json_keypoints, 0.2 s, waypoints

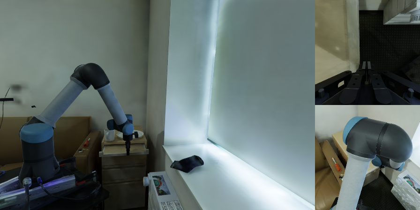R 577 38 -10, 0 -1 -100, -65 -76 1, 1. Camera -222 -850 523, 79 60 -13, 61 -79 2
{"arm": {"points": [576.8, 39.0, 110.4, 583.5, 45.6, -9.7, 569.6, 29.4, -9.4]}}

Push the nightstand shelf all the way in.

{"arm": {"points": [614.7, 84.9, 108.5, 620.5, 91.7, -11.6, 607.3, 76.2, -11.4]}}
